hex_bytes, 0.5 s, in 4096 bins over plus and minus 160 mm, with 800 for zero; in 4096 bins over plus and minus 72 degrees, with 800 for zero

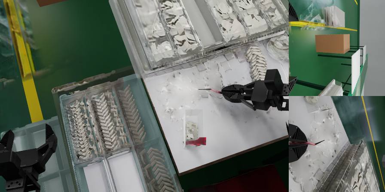R 277 903 401, -79 53 30, 35 -1 94, 4. L -320 782 249, -16 28 95, 98 -2 17, 94. Camera 969, 0 92 40, 100 0 0

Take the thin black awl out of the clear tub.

65B84090D7F589580EFFF800800800800800800000
